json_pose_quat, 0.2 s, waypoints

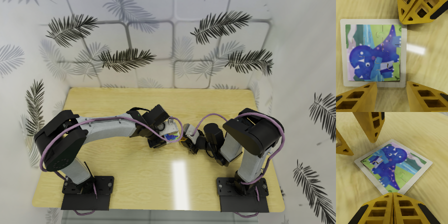R 206 -71 16, 37 80 -47, 91 -42 0, 0. L 196 23 43, 13 -32 -94, -93 -36 -1, 36. Camera -123 -16 866, 48 1 -88, 1 -100 0
{"right": {"position": [0.206, -0.071, 0.016], "rotation": [0.278, -0.723, -0.463, -0.431], "gripper": 0.000}, "left": {"position": [0.196, 0.023, 0.043], "rotation": [0.095, 0.810, -0.560, 0.145], "gripper": 0.036}}

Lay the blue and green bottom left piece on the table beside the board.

{"right": {"position": [0.195, -0.080, -0.002], "rotation": [0.269, -0.748, -0.463, -0.392]}, "left": {"position": [0.196, 0.022, 0.039], "rotation": [0.098, 0.826, -0.533, 0.153], "gripper": 0.038}}
